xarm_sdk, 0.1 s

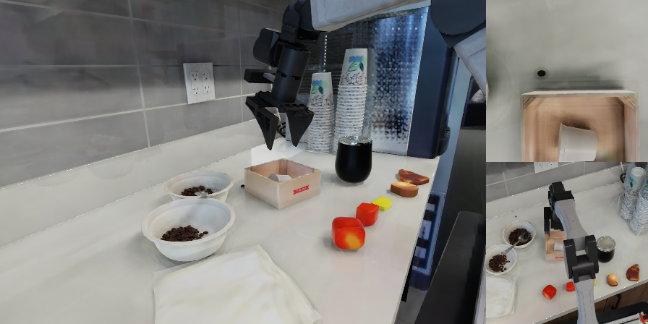R 454 -13 127, 34 0 -94, -22 -97 -8, 74. Camera 103 481 280, 66 -68 -31, -72 -69 -4
arm.set_servo_cartesian([453.8, -13.0, 127.3, -175.4, -19.1, -14.1])
arm.set_gripper_position(848)

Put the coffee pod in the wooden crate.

arm.set_servo_cartesian([447.5, -8.6, 133.2, -175.2, -19.0, -14.2])
arm.set_gripper_position(850)
